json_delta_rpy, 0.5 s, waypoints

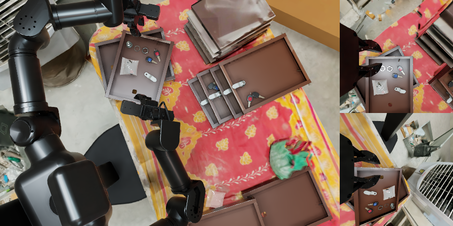R 284 207 112, -27 48 -84, 68 71 19, 41. L 467 498 115, 9 -10 -99, -70 -71 0, 41. Camera 340 6 1229, 5 8 -100, 86 -51 0

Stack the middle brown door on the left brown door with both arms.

{"done": true}
